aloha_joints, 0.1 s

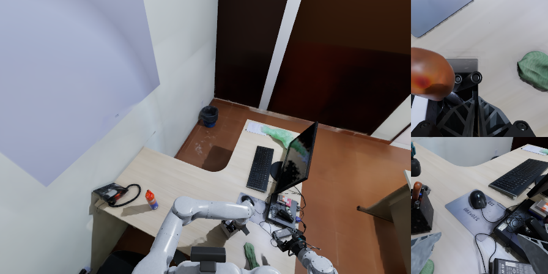R joints 6 50 -32 -120 51 6 34, 254 -400 218, 77 30 -56, 37 -93 1, 82. L joints 13 -102 14 -72 -150 56 64, 298 -175 111, 0 0 -100, -82 -58 0, 3. Camera -58 8 1298, 68 2 -73, 3 -100 0
[0.219, -1.774, 0.245, -1.258, -2.618, 0.979, 1.117, 0.03, 0.096, 0.878, -0.562, -2.102, 0.896, 0.097, 0.589, 1.00]

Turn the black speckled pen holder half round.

[0.121, -1.771, 0.344, -1.319, -2.467, 1.038, 0.846, 0.00, 0.096, 0.878, -0.562, -2.102, 0.896, 0.097, 0.589, 1.00]
